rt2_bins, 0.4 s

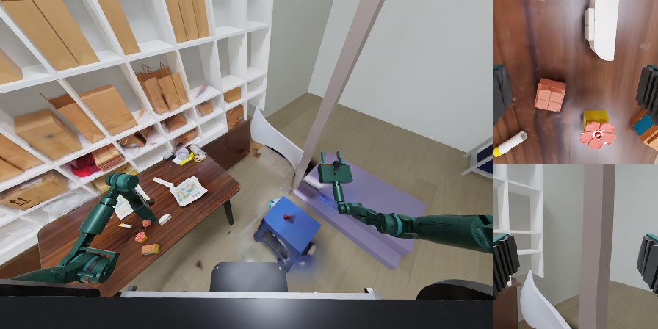R 677 -452 244, 94 0 33, 0 -100 1, 80. L 389 510 90, -5 -3 -100, -69 -72 6, 80. Base. Camera 61 1 891, 64 1 -77, 1 -100 -1

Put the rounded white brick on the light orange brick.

0 128 128 128 128 128 128 0 130 131 122 127 139 169 1 128 128 128
